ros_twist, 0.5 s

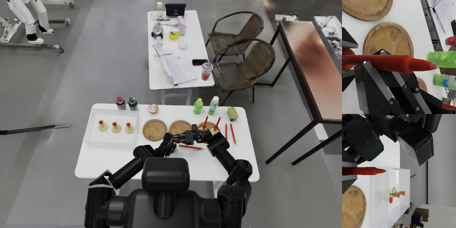R 476 -41 152, 1 97 -26, 100 -1 1, 11. L 476 -28 77, 66 -39 -64, -50 -87 0, 33. Camera -109 -12 1338, 55 0 -84, 3 -100 2

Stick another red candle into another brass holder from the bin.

right_twist: {linear: {x: 0.000, y: 0.000, z: -0.001}, angular: {x: 0.00, y: 0.02, z: -0.01}}
right_gripper: {position: 0.047}
left_twist: {linear: {x: -0.006, y: -0.001, z: -0.005}, angular: {x: 0.00, y: 0.00, z: -0.02}}
left_gripper: {position: 0.049}
